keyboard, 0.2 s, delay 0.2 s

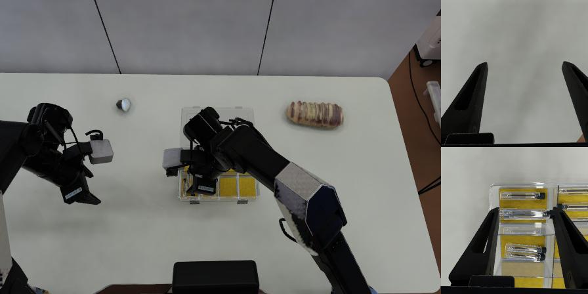R -41 791 294, -47 88 -1, 0 1 100, 49. L -254 752 260, 30 95 0, 41 -13 -90, 69. Camera 850, 3 90 43, 100 -4 0

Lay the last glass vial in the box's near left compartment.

R> a1 w1 z20
